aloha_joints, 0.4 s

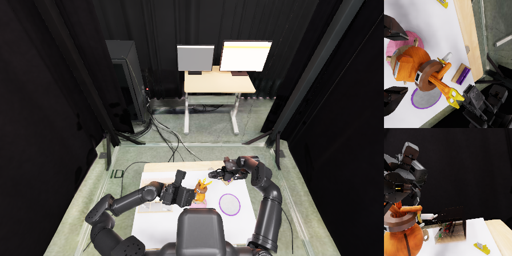R joints 83 -152 -32 -58 -142 64 82, 458 -117 232, -12 99 -2, -21 -5 -98, 0. L joints -52 51 -60 -130 129 38 56, 364 13 204, 38 -54 -75, -51 -80 32, 75. Camera -42 38 1211, 68 -4 -73, -3 -100 2
[-0.908, 0.897, -1.055, -2.277, 2.248, 0.669, 0.985, 0.71, 1.453, -2.654, -0.565, -1.007, -2.486, 1.126, 1.426, 0.00]

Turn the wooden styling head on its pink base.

[-0.926, 0.868, -1.095, -2.329, 2.187, 0.707, 1.059, 0.72, 1.453, -2.654, -0.565, -1.007, -2.486, 1.126, 1.426, 0.00]
